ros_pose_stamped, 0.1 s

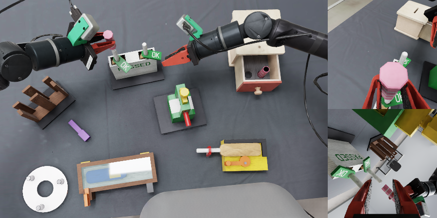R 493 14 217, -8 91 -41, -63 28 73, 34. L 550 165 257, 38 -76 -53, -89 -46 2, 20. Camera 211 64 921, 22 -3 -98, -12 -99 0
right_pose: {position: {x: 0.4927, y: 0.0142, z: 0.2173}, orientation: {x: -0.299, y: 0.785, z: 0.522, w: 0.151}}
right_gripper: {position: 0.0343}
left_pose: {position: {x: 0.5499, y: 0.1654, z: 0.2573}, orientation: {x: 0.748, y: -0.452, z: 0.410, w: 0.261}}
left_gripper: {position: 0.0196}

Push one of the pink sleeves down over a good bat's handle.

right_pose: {position: {x: 0.4928, y: 0.0140, z: 0.2170}, orientation: {x: -0.299, y: 0.785, z: 0.522, w: 0.151}}
right_gripper: {position: 0.0344}
left_pose: {position: {x: 0.5485, y: 0.1658, z: 0.2537}, orientation: {x: 0.748, y: -0.450, z: 0.411, w: 0.263}}
left_gripper: {position: 0.0000}
